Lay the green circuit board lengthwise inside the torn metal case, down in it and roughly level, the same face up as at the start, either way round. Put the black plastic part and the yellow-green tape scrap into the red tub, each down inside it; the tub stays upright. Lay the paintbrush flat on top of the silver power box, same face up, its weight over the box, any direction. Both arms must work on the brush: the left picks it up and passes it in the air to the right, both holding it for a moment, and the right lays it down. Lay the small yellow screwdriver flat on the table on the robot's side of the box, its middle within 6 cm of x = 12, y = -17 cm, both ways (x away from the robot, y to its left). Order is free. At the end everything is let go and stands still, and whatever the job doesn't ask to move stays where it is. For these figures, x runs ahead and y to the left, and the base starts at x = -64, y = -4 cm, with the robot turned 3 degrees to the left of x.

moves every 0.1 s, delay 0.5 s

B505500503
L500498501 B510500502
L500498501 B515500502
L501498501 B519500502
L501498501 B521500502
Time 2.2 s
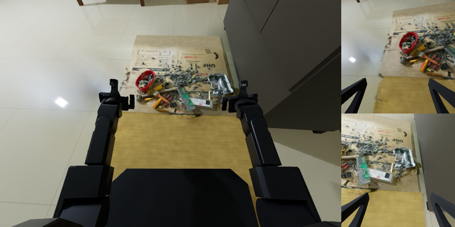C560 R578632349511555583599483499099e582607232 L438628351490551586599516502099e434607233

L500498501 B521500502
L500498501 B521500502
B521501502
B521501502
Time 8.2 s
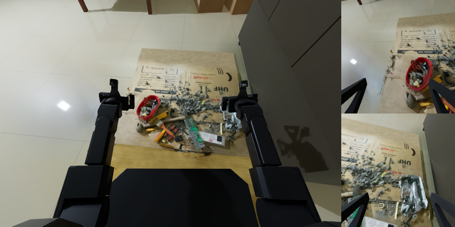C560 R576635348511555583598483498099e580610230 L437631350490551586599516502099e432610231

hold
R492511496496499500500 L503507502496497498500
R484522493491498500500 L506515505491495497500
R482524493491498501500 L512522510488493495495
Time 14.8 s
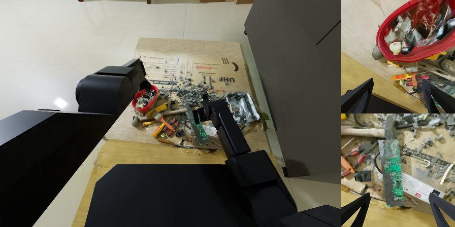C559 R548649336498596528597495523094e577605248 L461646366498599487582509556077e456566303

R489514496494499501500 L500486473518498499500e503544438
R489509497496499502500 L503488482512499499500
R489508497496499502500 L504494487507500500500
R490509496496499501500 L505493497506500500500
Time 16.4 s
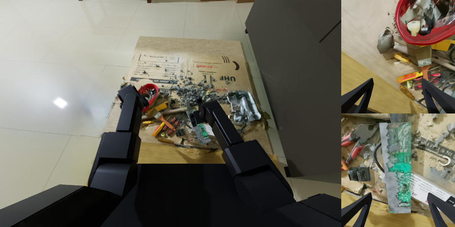C559 R541663330497599513596499527089e572605251 L457648339498599515582493557077e452604256

R498502498 L498501499
R498501499 L498501499
R498501499
R498501500
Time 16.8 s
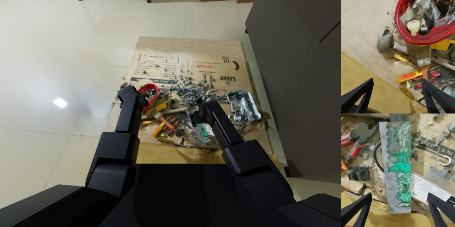C559 R541663330497599512596499527089e572605251 L457648339498599515582493557077e451604256

R498501500
R498500500
R498500500
R498500500
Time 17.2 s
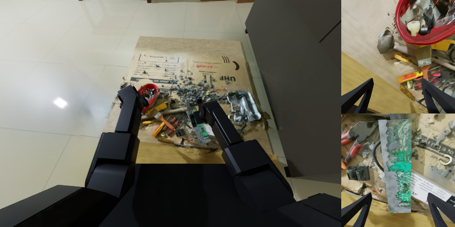C559 R542663329497599511596500527089e572605251 L457648339497599516582493556077e451604256

hold
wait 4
R499509501501499500500
R499517502501497500500
R500527501499497499500
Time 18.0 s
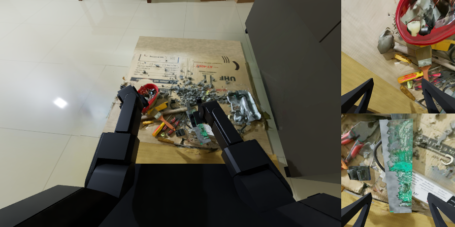C559 R541663329497599511596500527089e572605251 L457648339497599516582493556077e450604256

R501530501498497499500
R500528499498498499500
R500524498
R500520497
R500516498
R501511499
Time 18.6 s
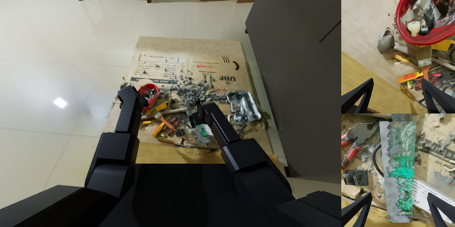C559 R540669331496599513596500530089e572604253 L457648339497599516582493556077e450604256

R501508499
R500505499499499499461
R500503499500499499461
R500502500500499499475
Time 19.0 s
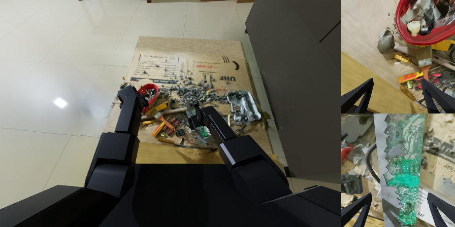C559 R540677332496599513595501530089e570603256 L457648339497599516582493556077e450604256

R500502499500500499490
R500502499500500499490
R499502499500500500490
R499496499
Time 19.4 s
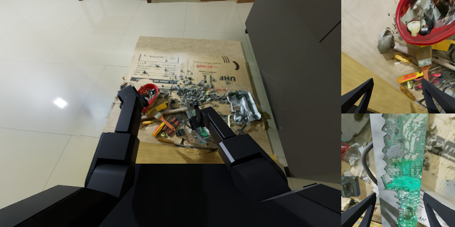C559 R540679331496599512595501530068e570603258 L457648339497599516582493556077e450604256

R500489499
R500476500
R500464503
R503461506504500500490
R506463507504500500490e513501494
R510478505503501499490e513500497
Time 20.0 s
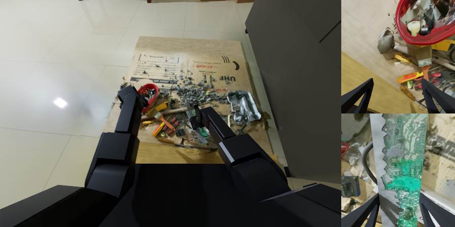C559 R540678331496599510595500530061e570603257 L457648339497599516582493556077e450604256

R513491503503501498490
R511499500
R509499499
R509499500
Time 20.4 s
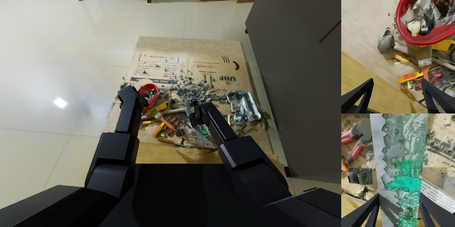C559 R537667330495599509595501532061e570604255 L457648339497599516582493556077e450604256

R509499500
R509500500
R506500500
R502500500
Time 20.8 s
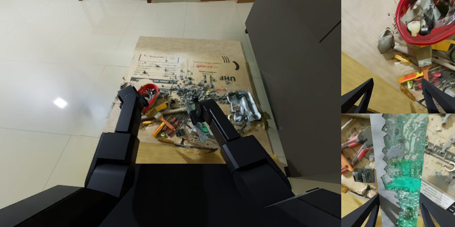C559 R538663331496599511595501531061e572604255 L457648339497599516582493556077e450604256

hold
hold
hold
hold
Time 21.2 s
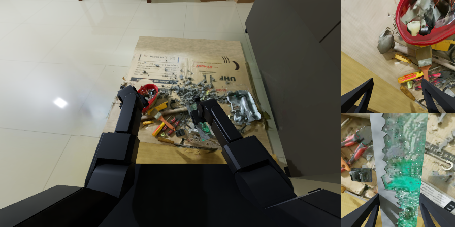C559 R540663331497599512595500531061e573604254 L457648339497599516582493556077e450604256

B505498501
B509495502
B513492503
B516490504
B517488504
B517488504
B516487504
B516487505
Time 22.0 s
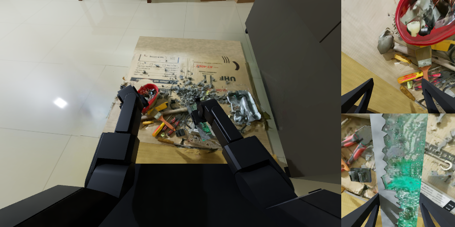C559 R540663332497599512595500531061e573604254 L457648339497599516582493557077e451604256

B516487505
B516487505
B516488504
B516488504
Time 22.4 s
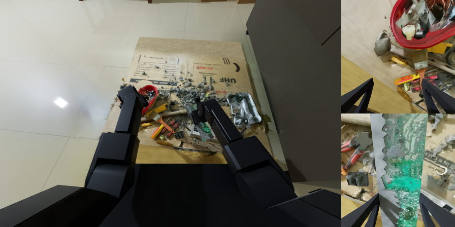C558 R540660335497599512596500529061e572601257 L457645343497599516583493555077e449601260

B516488504
B516487504
B517487505
B517487505
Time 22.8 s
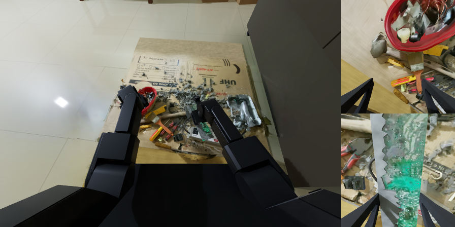C559 R540661332497599512595500531061e574602255 L457646339497599516582493557077e451603256

B517487505
B516487504
B516488504
B516488504
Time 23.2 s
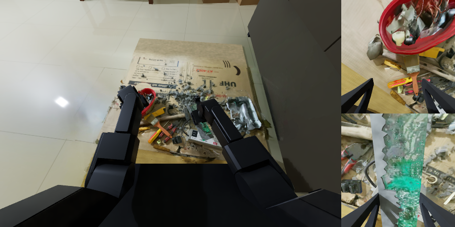C560 R539664335497599512595500531061e572605257 L456649342497599516582493557077e449605259

B516488504
B516487504
B516487505
B516487505
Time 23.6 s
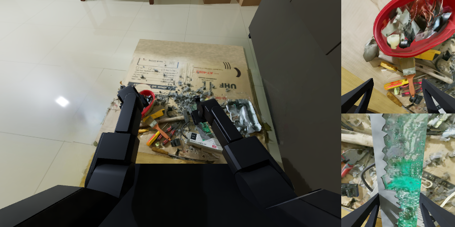C560 R541662333497599512595500531061e575603256 L458647340497599516582493557077e452603257

B513490503
B509493502
B505496501
hold
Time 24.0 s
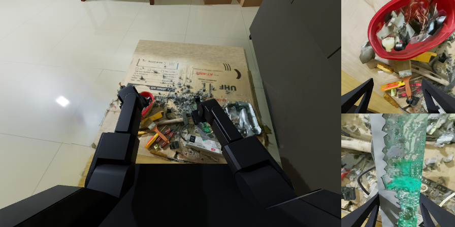C559 R539662333497599512595500531061e573603255 L456647339497599516582493557077e450603256

hold
hold
R509502503500501499490e503500501
R535506511500504497490e509498503
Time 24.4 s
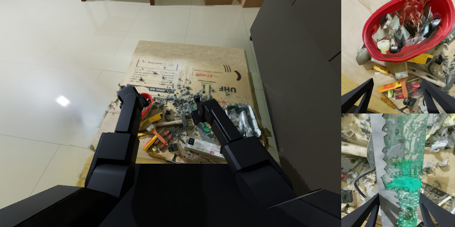C560 R536663333497599512595500531061e569604256 L453648341497599516582493556077e447604258

R571511518500508495490e519495505
R608513523500514492490e529491509
R627512518499517492490e536488510
R622511508498517496490e534487509
R607509499497516499490e529487509
R588507493497514502490e525488508
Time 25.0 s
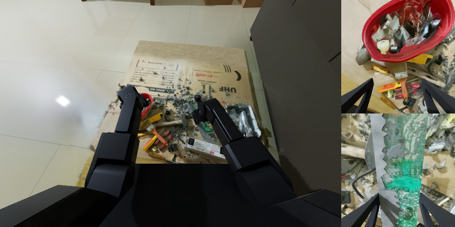C560 R540663335497599513595499530061e571603256 L453648340497599516582493557077e447604258

R564506492499511503490e520490506
R538505493499507503490e513494504
R515505494498503502490e505498502
R502504498
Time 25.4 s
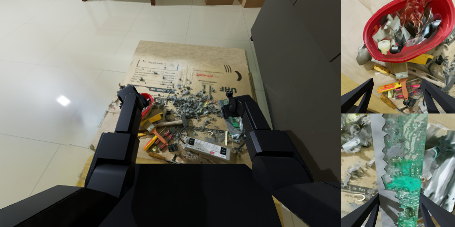C560 R585666342508599514599490511061e582599259 L453648340497599516582493556077e447604258

hold
hold
hold
hold
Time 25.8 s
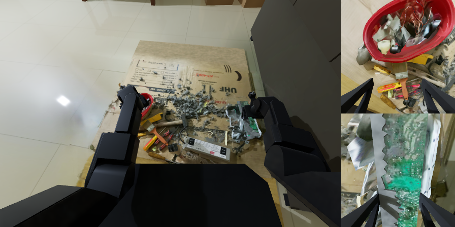C560 R607667340507599512600493499061e589596260 L453648340497599516582493556077e447604258

hold
hold
hold
hold
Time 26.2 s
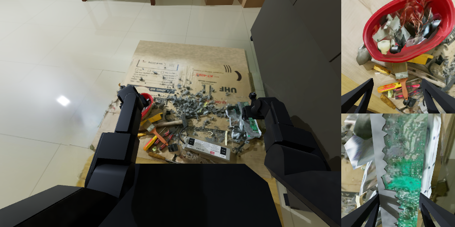C560 R607667340507599511600493499061e589596261 L453648340497599516582493556077e447604258

hold
R503505499
R506509497
R507514494500500499490
R510516494
R509512494
R506510496
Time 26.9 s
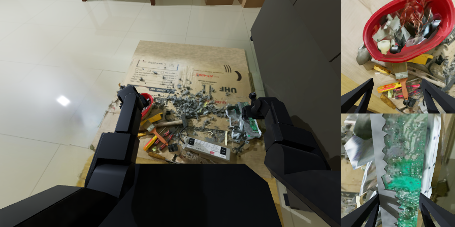C560 R607668340506599512600494499061e589595261 L453648340497599516582493556077e447604258

R505509499
R505509498
R506508496
R507508496
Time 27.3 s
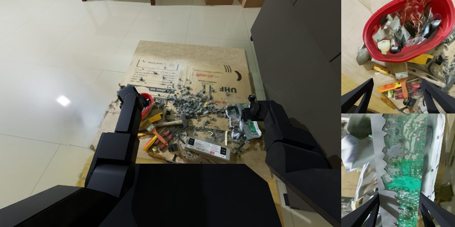C560 R608673339506599513600494498061e590595262 L453648340497599516582493556077e447604258

R507508497
R506508497
R506505497
R506503496
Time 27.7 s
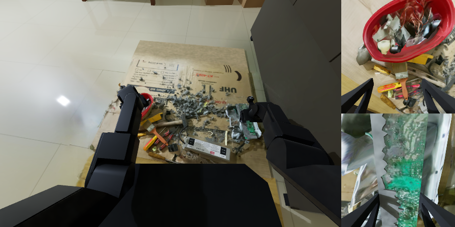C560 R608676339506599513600495498061e590593265 L453648340497599516582493556077e447604258

R506501497
R507500498
R507500498
R507500498
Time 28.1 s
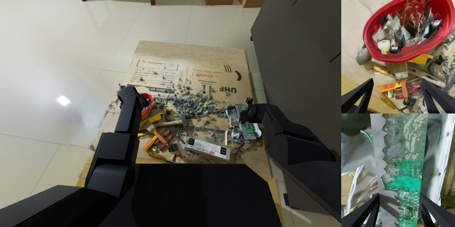C560 R608679339506599513600495498061e591591267 L453648340497599516582493556077e447604258

R506500499
R503501499
hold
hold
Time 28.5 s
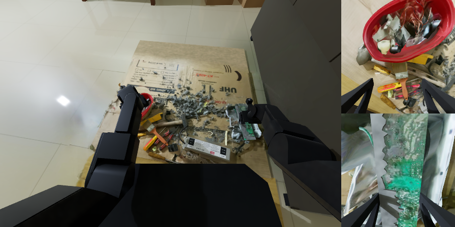C560 R608679339506599513600494498061e591591267 L453648340497599516582493556077e447604258

hold
R499500500500500500515
R499500500500500500515
R499501501500500500512
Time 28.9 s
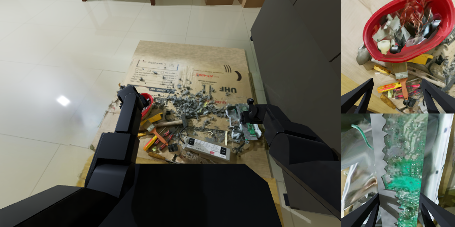C560 R610679338507599512600493498061e592591267 L453648340497599516582493556077e447604258

R499502499
hold
hold
hold
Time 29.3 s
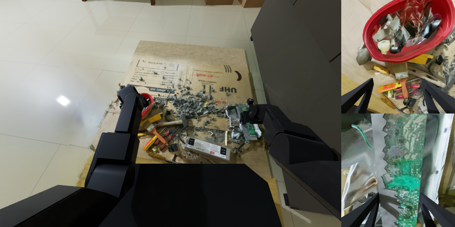C560 R610679338507599512600493498068e592591267 L453648340497599516582493556077e447604258

R498491499
R497481499
R485475503506496501500
R468475505508493502500
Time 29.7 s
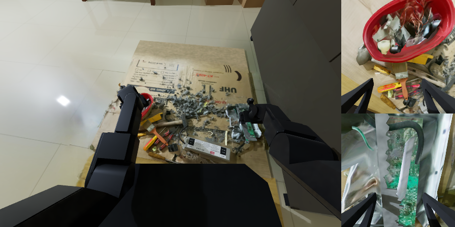C560 R610679339507599512600493498074e592591267 L453648340497599516582493556077e447604258

R454485503509491503494
R450492502509490504494
R455494499508490503500
R458495497508490503500
R455495498508490504500
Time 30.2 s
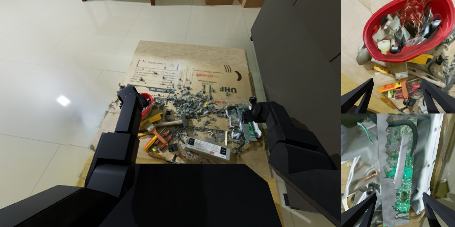C560 R609672337508599511600491502074e590595260 L453648340497599516582493556077e447604258

R453496497507490504500
R453495497507490503494
R453495496508490503494
R454495496507489504500
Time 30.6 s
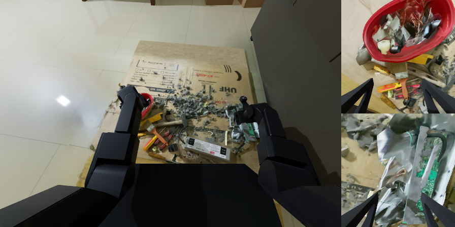C560 R594669336503598521599494514068e583602251 L453648340497599516582493556077e447604258

R454494494507489504500
R457491495507490503500
R455490493507490503500
R455488494507490504493
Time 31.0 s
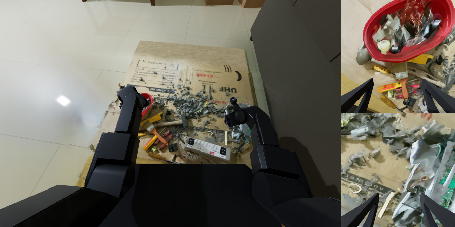C560 R580667335497595530596495527064e579605244 L453648340497599516582493556077e447604258

R456487493507490503493
R458486494507490503500
R457485493507489503500
R457485493507490503500
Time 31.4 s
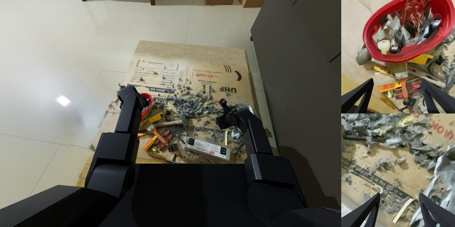C560 R565664334489592538592495540062e575607239 L453648340497599516582493556077e447604258

R457485493507490503500
R456485492506490504493
R457485492506490504493
R458485493507490503500
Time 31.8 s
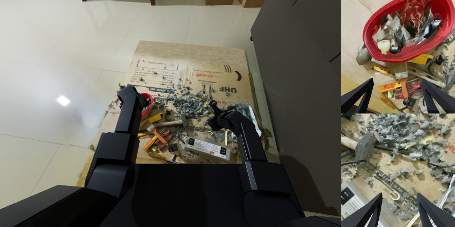C560 R551659332481588543585493552055e572608235 L453648340497599516582493556077e447604258

R457485492507490503500
R459486492506490504500
R465487492505492503500
R473490494504494502500
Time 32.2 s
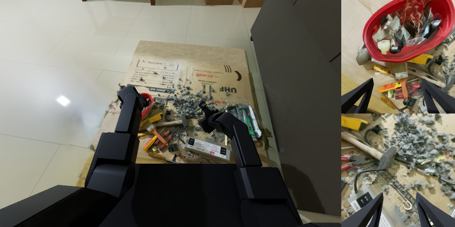C560 R537654330472584547578491562050e569609232 L453648340497599516582493556077e447604258

R480493495503496503500e500501500
R482494496502497502500e501500501
R485495495502496501500
R489494497502497502500
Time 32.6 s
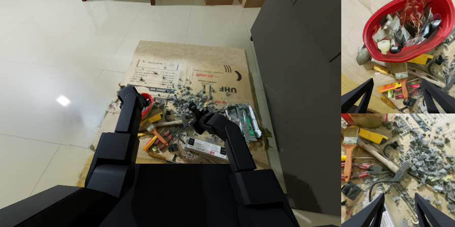C560 R523649328464579550569487571048e567609232 L453648340497599516582493556077e447604258

R492495498502498501500
R492496498502498501500
R490495497502497501500
R490495497502497501500
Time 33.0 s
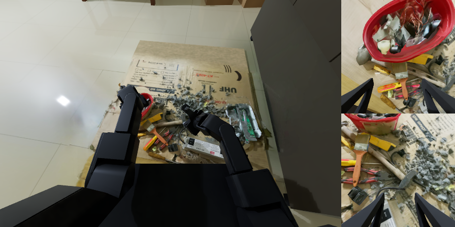C560 R516647326460577550565485575048e567609232 L453648340497599516582493556077e447604258

R490495498502498502500
R494497499
R496498498e503500501
R497498498e504500501
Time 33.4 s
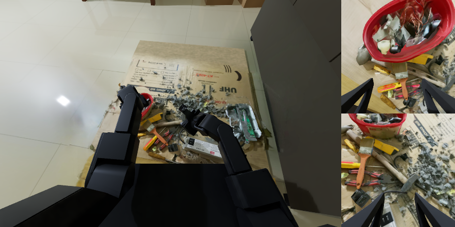C560 R513646326458575551563484576048e567609232 L453648340497599516582493556077e447604258

R499499498
R502499500
R502499500
hold
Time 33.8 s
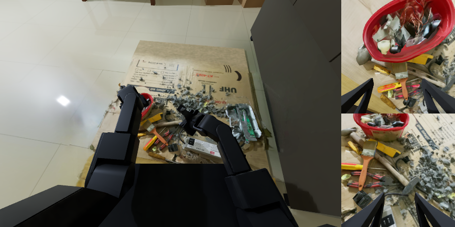C560 R511645326456574551562484577048e567609232 L453648340497599516582493556077e447604258

hold
hold
hold
hold
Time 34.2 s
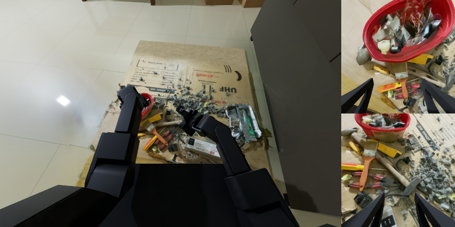C560 R510645325456574551561483577048e567609233 L453648340497599516582493556077e447604258

B497501494
B493503488
B489506483
B485508481
B483509480
B482509480
B482509480
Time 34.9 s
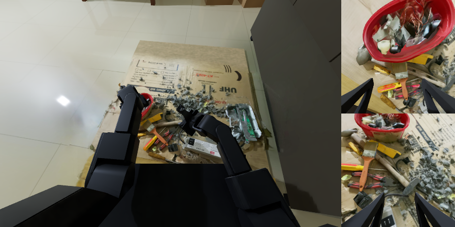C560 R511644325456573551561483577048e568609232 L453648340497599516582493556077e447604257

B482509480
B482510480
B482510480
B482510480
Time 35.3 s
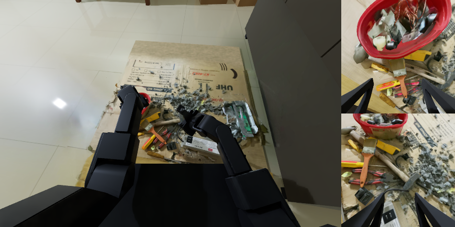C559 R509641326457574552563483576048e565606232 L452644342497599516583493555077e444600259

B482510480
B482509480
B482509480
B482509480
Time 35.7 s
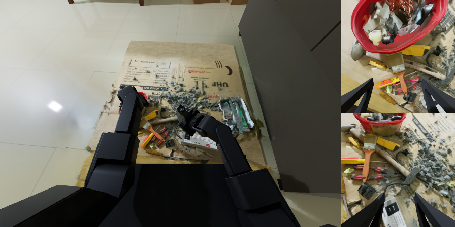C560 R511642325456574551561483577048e568606232 L453645340497599516582493556077e447601257

B482510480
B487507486
B491505491
B495503496
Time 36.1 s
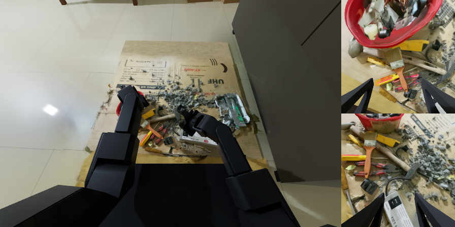C560 R511647319456574551561483577048e568612227 L454650335497599516582493556077e447606252

hold
hold
hold
L501502501e499500501
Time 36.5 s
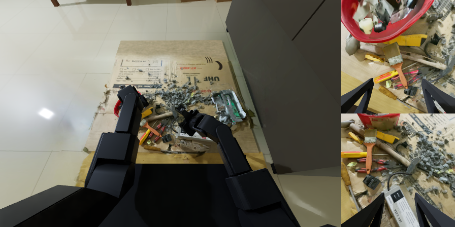C560 R514646324456574551562483577048e571610232 L457649340497599516583493556077e450605257

L504505504501498498500e497499504
L507509508502496496500e493497508
L508515509501495496500e490494513
L506517509500493497500e488492517
L502520505498491498500e487490518
